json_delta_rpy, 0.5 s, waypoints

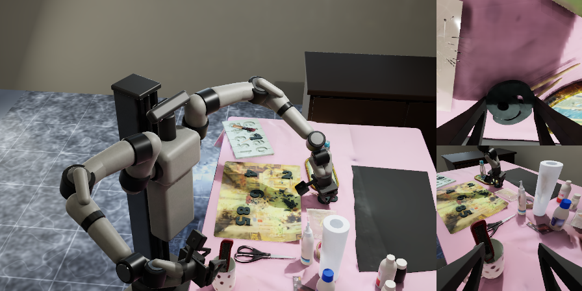R 421 -270 234, 18 95 -27, 98 -19 1, 57. L 458 388 17, 5 22 -97, -77 63 10, 49. Base. Camera 1006 -1073 1285, -48 67 -56, 81 58 0

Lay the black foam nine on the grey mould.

{"right": {"position": {"x": 0.1, "y": -0.1, "z": 0.0}, "rotation": {"roll": -0.1, "pitch": -0.1, "yaw": -0.1}}, "left": {"position": {"x": -5.2, "y": 0.8, "z": 20.6}, "rotation": {"roll": 0.1, "pitch": 0.2, "yaw": -0.1}, "grip": 0.47}}
